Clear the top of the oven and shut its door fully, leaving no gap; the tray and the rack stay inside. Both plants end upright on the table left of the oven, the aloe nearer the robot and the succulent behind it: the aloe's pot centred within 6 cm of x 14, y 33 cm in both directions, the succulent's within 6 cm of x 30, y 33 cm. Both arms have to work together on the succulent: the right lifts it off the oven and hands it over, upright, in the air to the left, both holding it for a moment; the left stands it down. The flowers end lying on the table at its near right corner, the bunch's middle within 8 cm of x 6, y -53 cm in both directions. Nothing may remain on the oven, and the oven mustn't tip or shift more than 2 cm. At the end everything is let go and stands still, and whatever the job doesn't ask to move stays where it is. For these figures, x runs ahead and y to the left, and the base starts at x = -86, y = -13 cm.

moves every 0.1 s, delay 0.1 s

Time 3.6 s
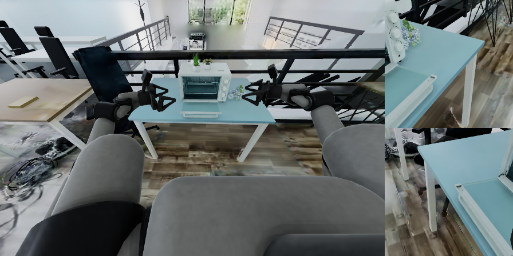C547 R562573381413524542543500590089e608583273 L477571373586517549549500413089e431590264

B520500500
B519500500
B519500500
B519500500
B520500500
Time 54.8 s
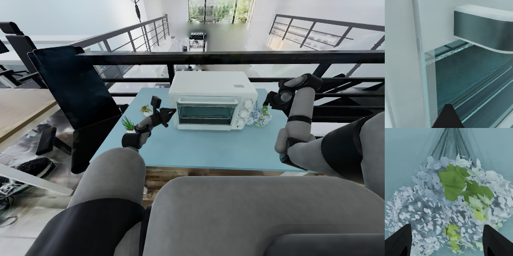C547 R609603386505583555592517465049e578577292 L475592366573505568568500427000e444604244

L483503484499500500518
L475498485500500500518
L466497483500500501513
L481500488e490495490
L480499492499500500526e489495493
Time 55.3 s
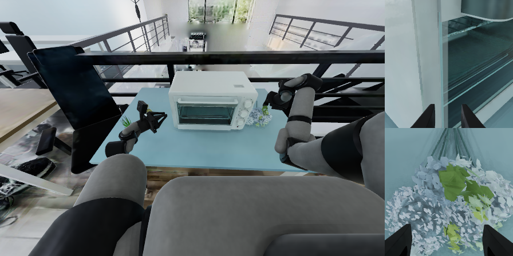C547 R609603386505583555592517465049e578577292 L463592358572506569569500428018e443604236

L472498492499499501526
L462498491499498502515
L478500494
L479496495498500500528
L473491493499500500528
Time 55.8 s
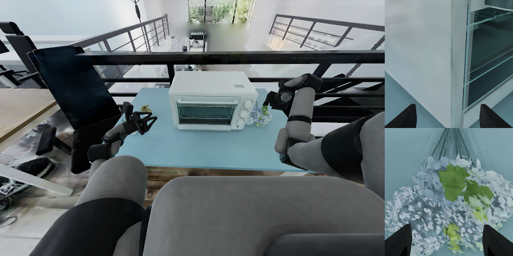C547 R609603386505583555592517465049e578577292 L450591355570507571571500429048e439602234

L466490493499499501516
L479494496
L478477499499501500520
L471460499500501500520
L478467501501501501512
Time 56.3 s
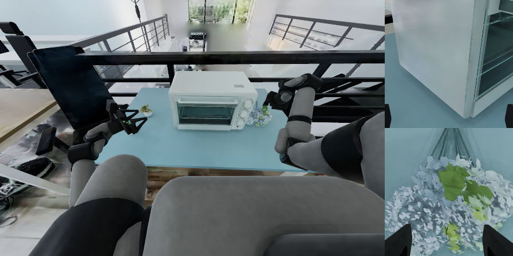C547 R609603386505583555592517465049e578577292 L435584352569509572572499431083e436599235

L497488501
L504502499
L501502499
hold
B506499500
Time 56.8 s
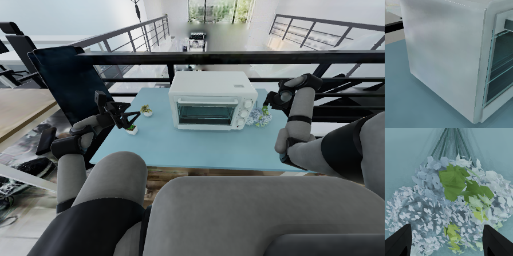C547 R609603386505583555592517465049e578577293 L432578353569509571572501430089e433597238

B511497500
B515496500
B518495500
B519495500
B519495500
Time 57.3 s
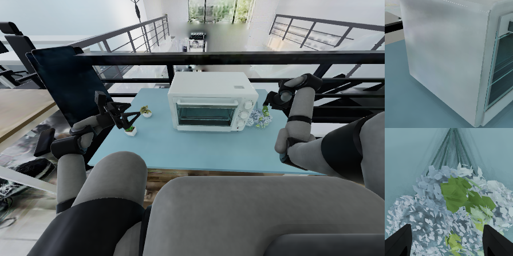C547 R611604394505583555592517465049e580579300 L434579360570509571571500430089e435598245

B519495500
B519494500
B519494500
B519494500
B519495500
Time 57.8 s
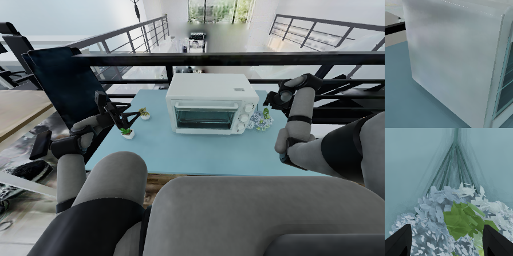C547 R612605390505583555592517465049e581579296 L435580355570509571571500430089e436599240

B519495500
B519495500
B519494500
B519494500
B519494500
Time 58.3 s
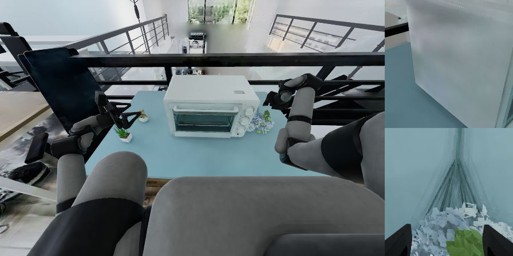C547 R610601390505583555592517466049e579575296 L433576354569509572572500430089e435595239

B519495500
B519495500
B519495500
B519494500
B519494500
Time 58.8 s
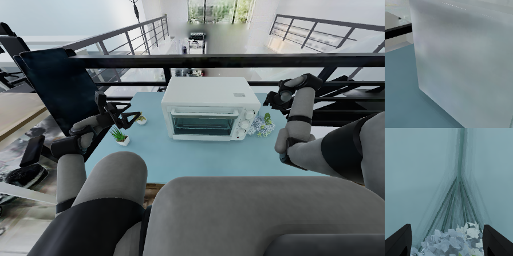C547 R612605388505583555592517465049e580580295 L435581355570509571571500430089e435599240

B519494500
B519495500
B519495500
B519495500
B519494500
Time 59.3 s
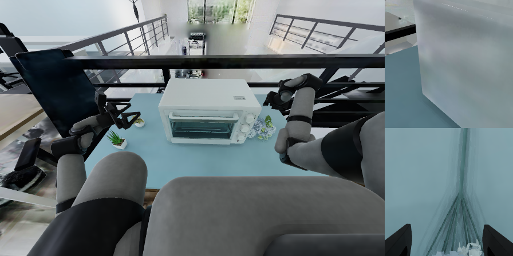C547 R612604390505583555592517465049e581578296 L435579355570509571571500430089e436598240

B519494500
B519494500
B519495500
B515496500
B510497500
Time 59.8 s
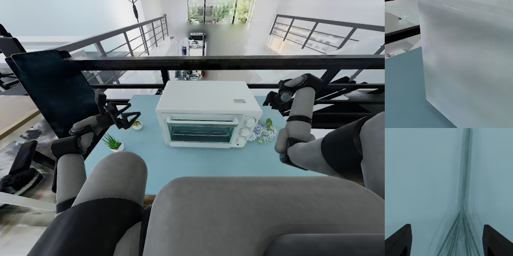C547 R611604392505583555593517466049e581578298 L435579356569509572572500431089e437598241

B505498500
hold
hold
hold
R501515504498502501491
R502530508496504502491
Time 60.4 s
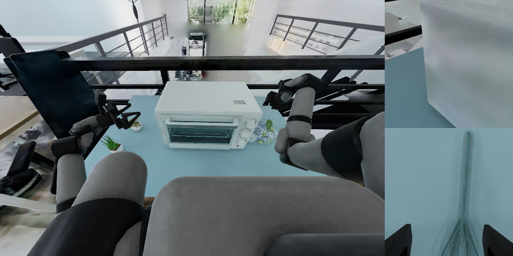C547 R607605394505584555592517465048e576579300 L430580359570509571571500430089e432599244

R502536508495504502493
R500535507496503502495
R500534508497502501495e491491510
R499528508498502502500e490489511
R494528506
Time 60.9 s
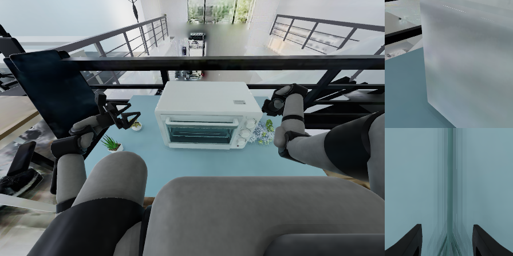C547 R610623397507588548589516457035e575575303 L430580359570509571571500430089e432599244

R496528504
R499526501
R498520499
R500514499
R500512500
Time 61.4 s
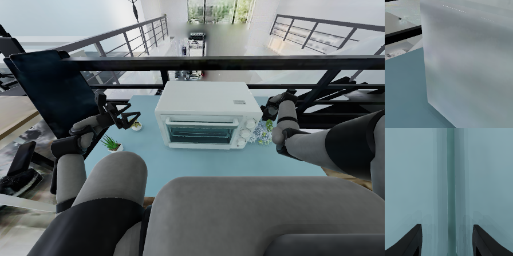C547 R609633398506588548588518456035e573574304 L430580359570509571571500430089e432599244

R500513499499499499493
R499510501500499499493
R500504501500499500482
R500501501500499500482
R500501501500499500485e496500502
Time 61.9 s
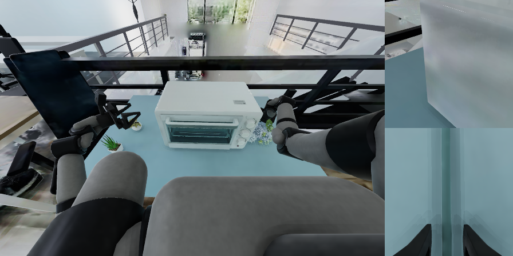C547 R609637398506588548588518456016e573574305 L430580359570509571571500430089e432599244

R499501501500499500491e495501502
R496502501500500501493
R496502501500500501495
R498502500500500500495
R502492498
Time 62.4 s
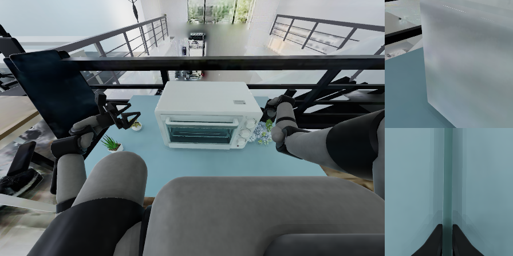C547 R609637398506588548588518457007e573573305 L430580359570509571571500430089e432599244

R505481497
R510474498
R513475497
R510484497
R507492499
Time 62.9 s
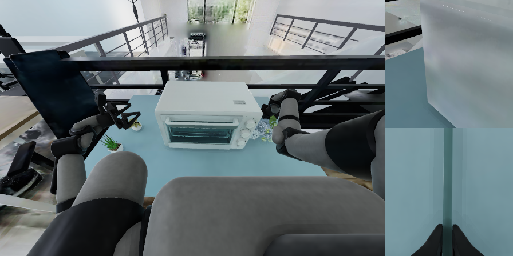C547 R611629397505588547589518457007e573574305 L430580359570509571571500430089e432599244

R504499499
R503500499
R503500499
R503499499
R503499499
R502500499
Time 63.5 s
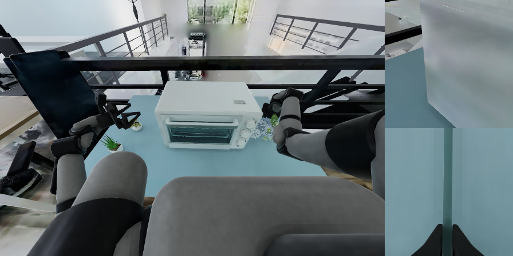C547 R611628397506588548589518457007e574575304 L430580359570509571571500430089e432599244

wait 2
R502500485500499500494
R503499470500498500494
R504504461500497501494
R502512470
R501511471498498501494
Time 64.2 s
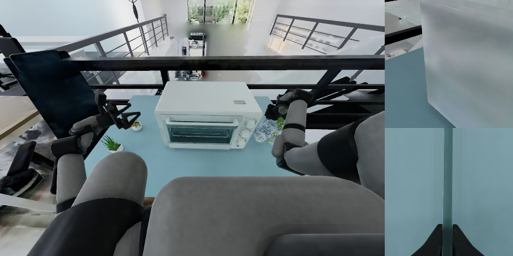C547 R613625387506587548590517459007e575584296 L430580359570509571571500430089e432599244

R498502470500497501494
R500500464501496501494
R502506473
R501509471499497500494
R499504468499496500494
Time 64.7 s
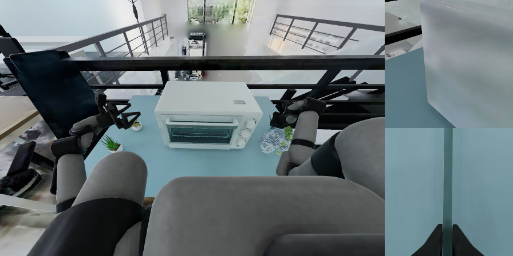C547 R613626373502587549591518463007e578594284 L430580359570509571571500430089e432599244

R505502460499496499494
R507506471
R502506473499497499494
R499503468500496500494
R502502460499495500494
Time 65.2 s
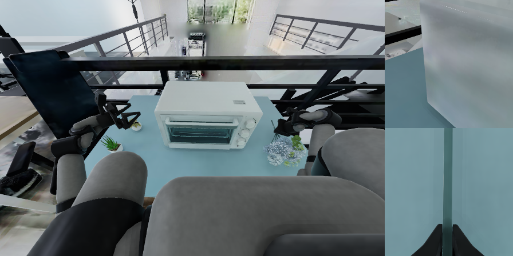C547 R613625360499587549594518470007e586597269 L430580359570509571571500430089e432599244

R502507471498497500494
R500507473498497500494
R498505469499496500494
R501505464499496499494
R498508473499496501494
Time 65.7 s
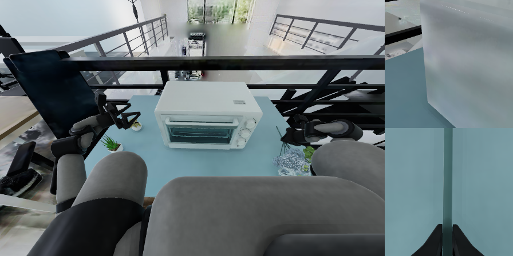C547 R614625344498587549595516475007e591598254 L430580359570509571571500430089e432599244

R496514485499497502494
R497518493
R498518495e498502489
R497518494e496504490
R494514496
